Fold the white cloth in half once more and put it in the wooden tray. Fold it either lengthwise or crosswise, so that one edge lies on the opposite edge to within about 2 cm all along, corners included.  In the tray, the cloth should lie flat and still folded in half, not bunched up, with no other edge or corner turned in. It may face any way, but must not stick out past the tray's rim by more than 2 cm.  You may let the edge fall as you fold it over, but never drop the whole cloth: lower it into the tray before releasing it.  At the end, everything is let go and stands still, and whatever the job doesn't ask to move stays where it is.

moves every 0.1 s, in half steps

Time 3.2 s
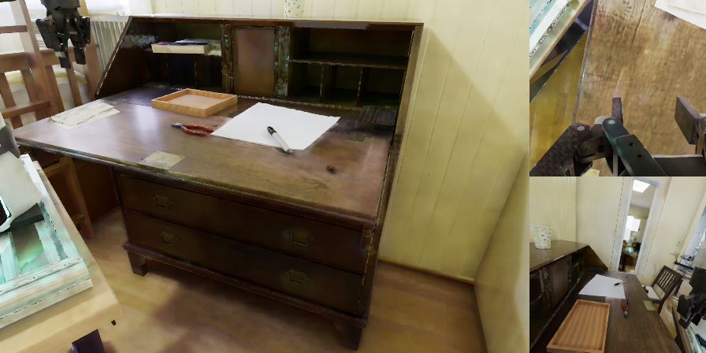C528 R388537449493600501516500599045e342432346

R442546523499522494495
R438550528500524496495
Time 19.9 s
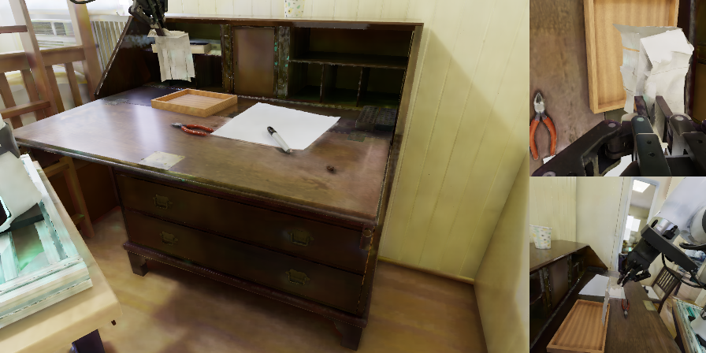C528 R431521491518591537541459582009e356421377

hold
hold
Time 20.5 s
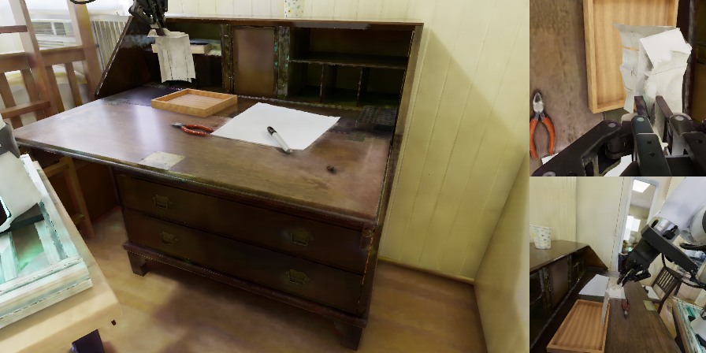C528 R431521491518591537540459582009e356421377

hold
hold
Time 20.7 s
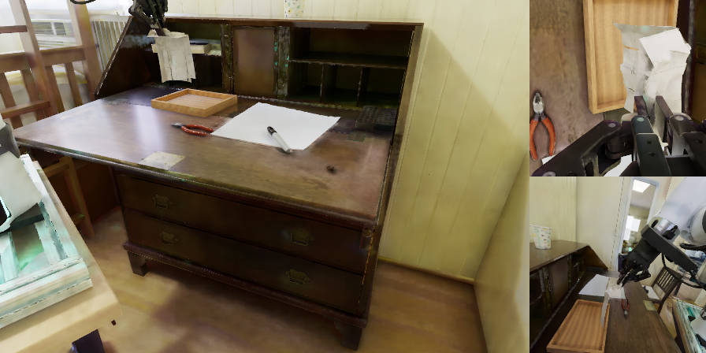C528 R431521491518591537541459582009e356421377

hold
hold
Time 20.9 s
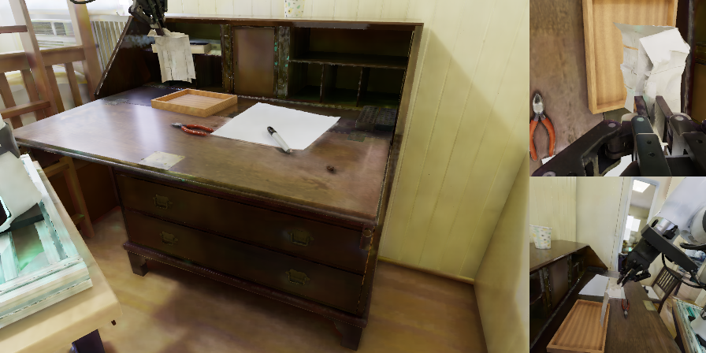C528 R431521491518591537541459581009e356421377

hold
hold
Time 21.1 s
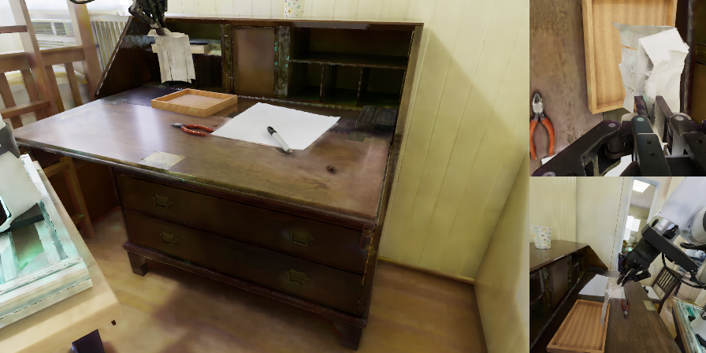C528 R431520491518591538541458581009e356421377

hold
hold
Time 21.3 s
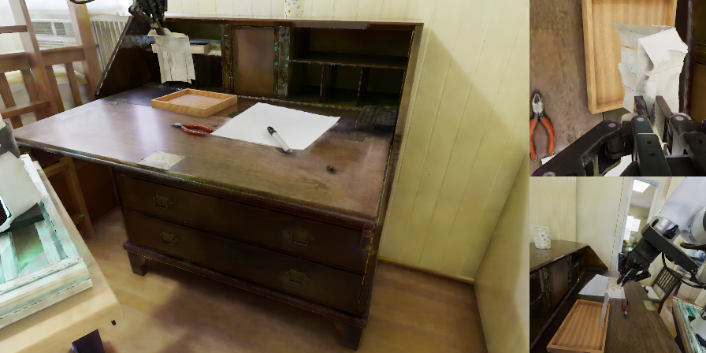C528 R431520491518591538541458581009e356421377

hold
hold
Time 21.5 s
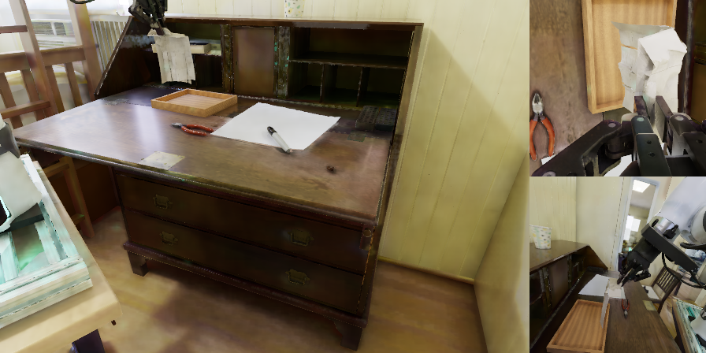C528 R431520491518591538541458581009e356421377

hold
hold
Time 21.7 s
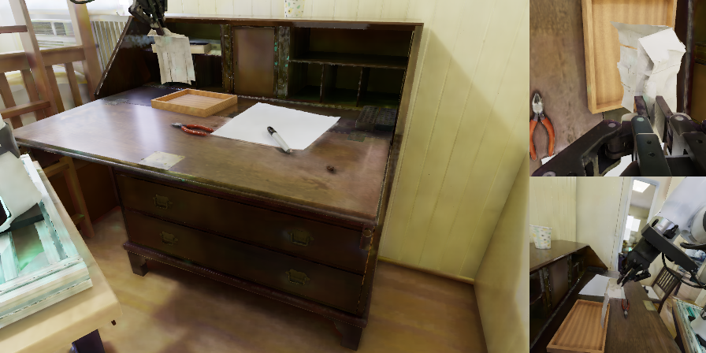C528 R431520491518591538541458581009e356421377

hold
hold
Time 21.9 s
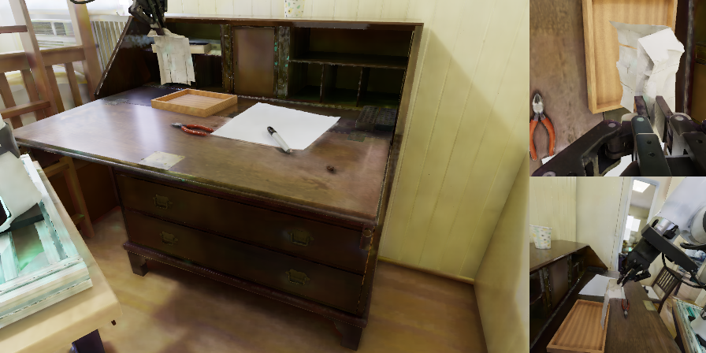C528 R431521491518591537541459581009e356421377

hold
hold
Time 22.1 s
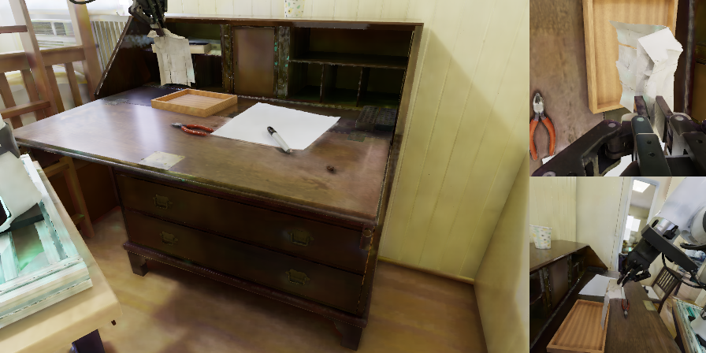C528 R431521491518591537541459581009e356421377

hold
hold
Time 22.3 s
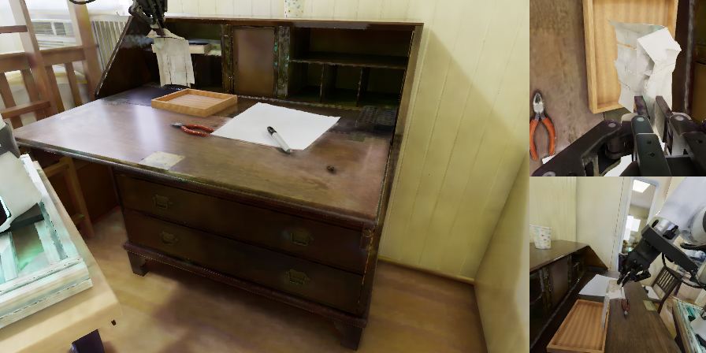C528 R431521491518591537541459581009e356421377

hold
hold
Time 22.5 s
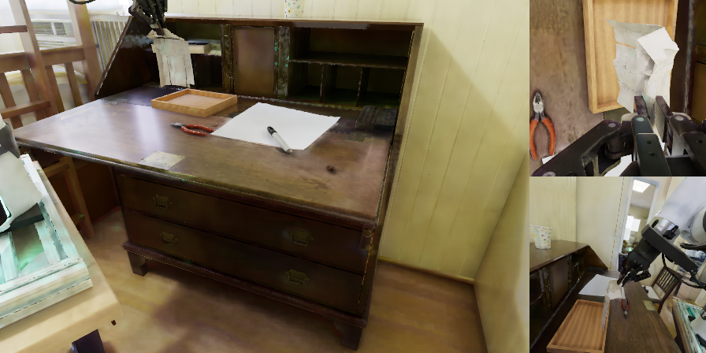C528 R431521491518591537541459581009e356421377

hold
hold
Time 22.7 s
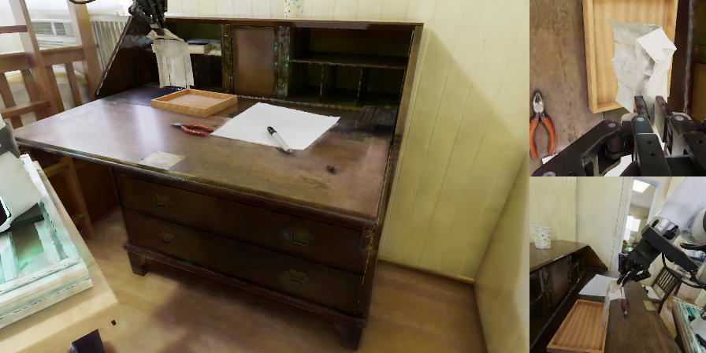C528 R431521491518591537541459581009e356421377

hold
hold
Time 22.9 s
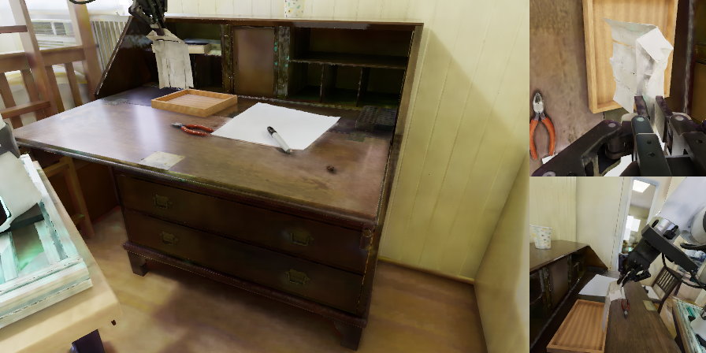C528 R431521491518591537541459581009e356421377

hold
hold
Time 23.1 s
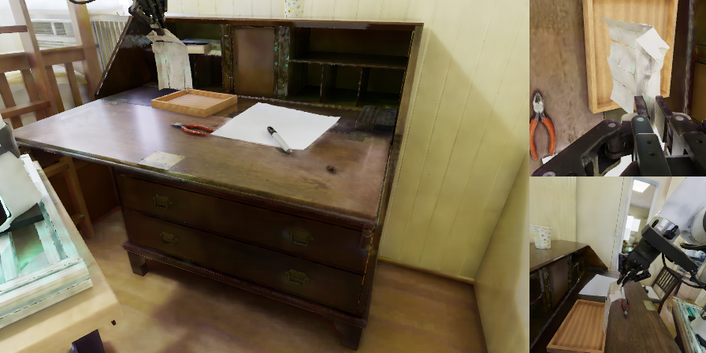C528 R431521491518591537541459581009e356421377

hold
hold
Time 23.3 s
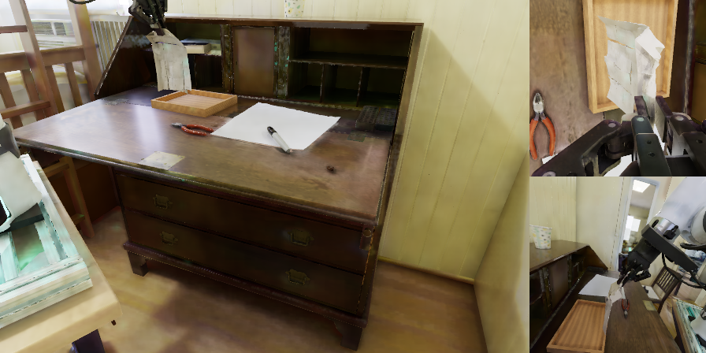C528 R431521491518591537541459581009e356421377

hold
hold
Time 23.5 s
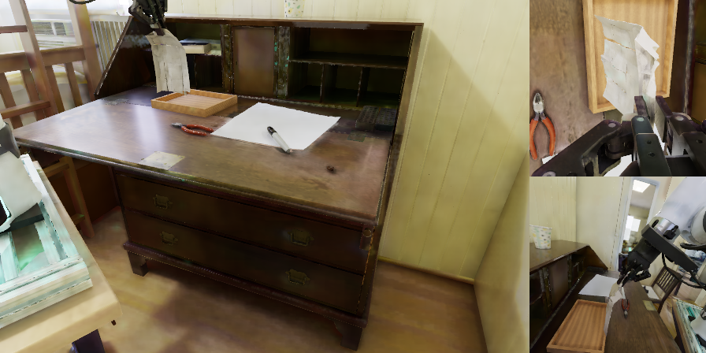C528 R431521491518591537541459581009e356421377

hold
hold
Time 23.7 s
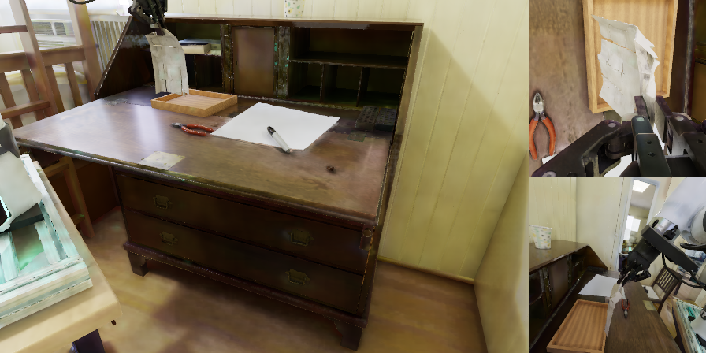C528 R431521491518591537541459581009e356421377

hold
hold
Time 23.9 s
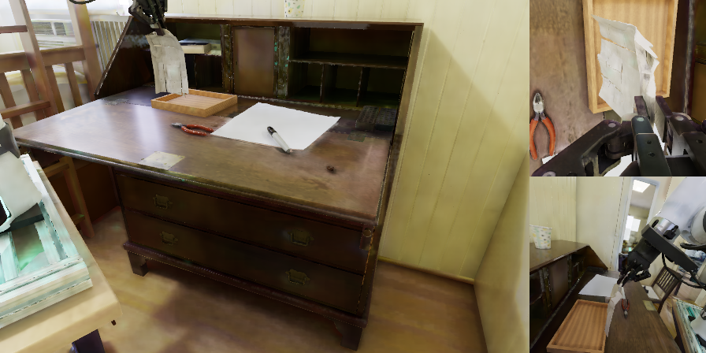C528 R431521491518591537541459581009e356422377

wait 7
R506506513
R512512525
R520518537500502500492
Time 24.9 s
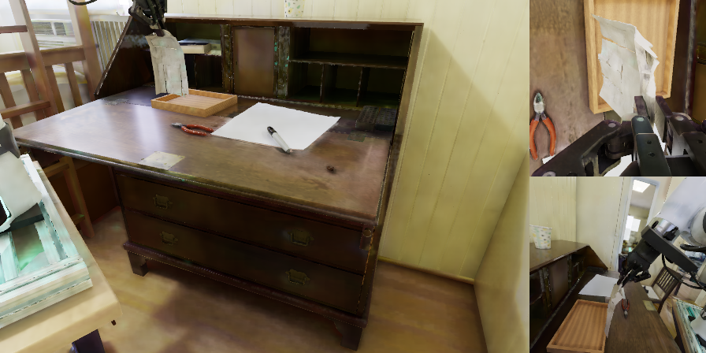C528 R431522491518591537540459582009e356422378

R526520550
R526522550
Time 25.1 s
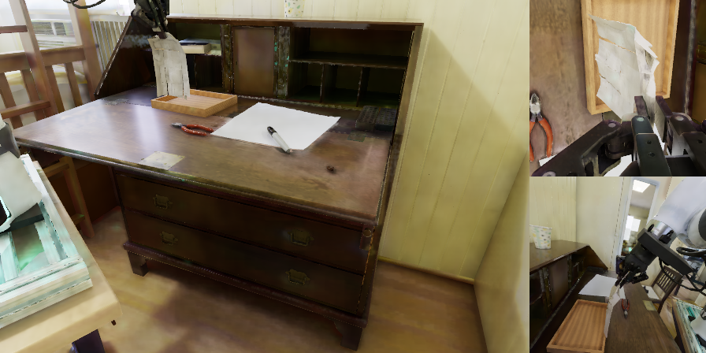C528 R432523493519591537540459582009e358421381

R522524547
R522524547
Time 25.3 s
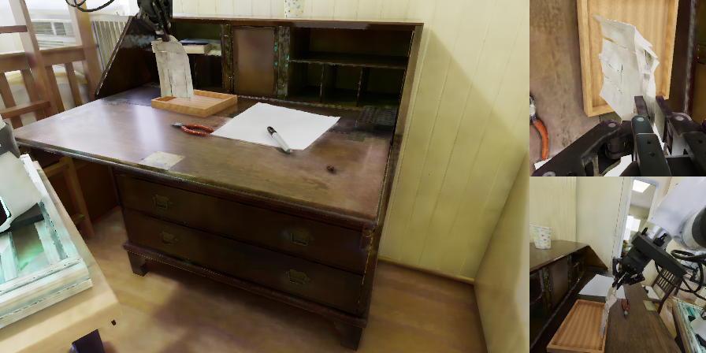C528 R434525495519591536540459582009e361421383

R522524550
R526524559
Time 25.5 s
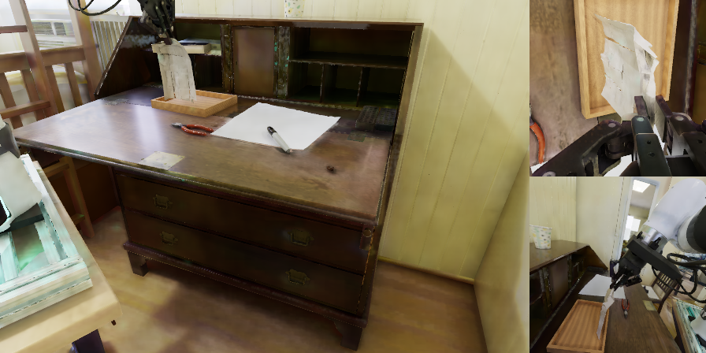C528 R435527496519591536540459582009e364420385

R529522566
R531524574504504503492
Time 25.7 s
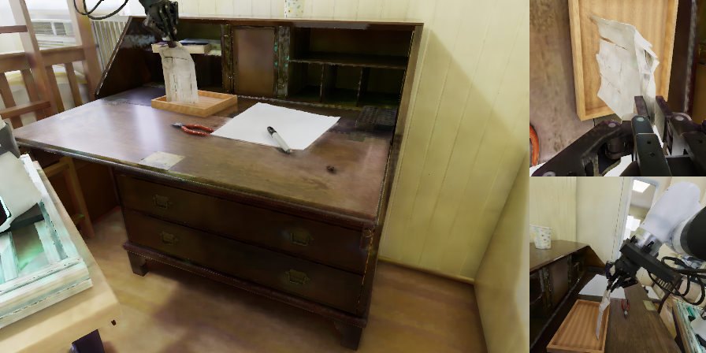C528 R437530499520592535540460582009e368420389

R533524577506502504492
R528528573505502506492
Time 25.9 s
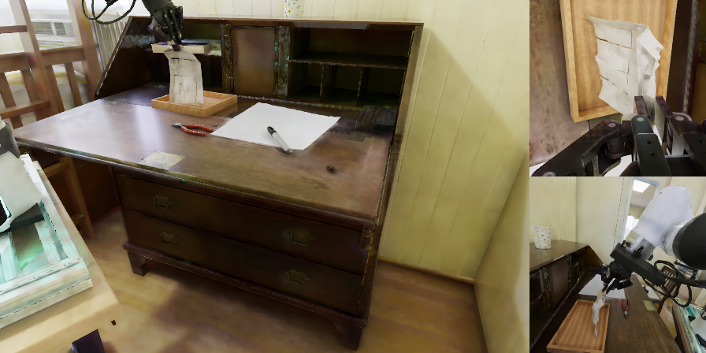C528 R439533502522592533540461583009e375420392

R522516569511502508492
R519504571513502509492
